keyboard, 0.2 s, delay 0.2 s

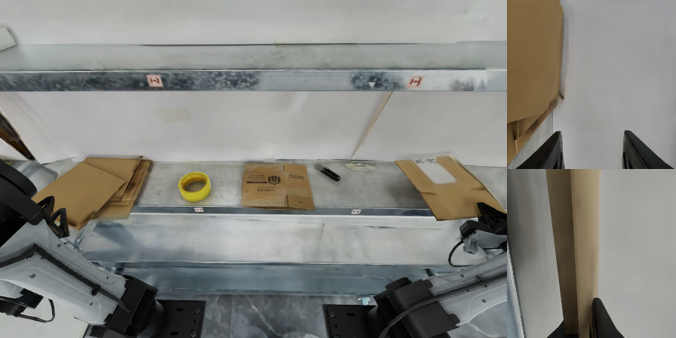R 597 488 339, -3 2 100, -4 -100 1, 6. L -476 422 304, -22 11 97, -7 -99 10, 40. Camera 547, -1 70 71, 100 1 0

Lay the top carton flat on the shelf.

R> f6 w1 x6 L> a23 f15 s8 q1 x5
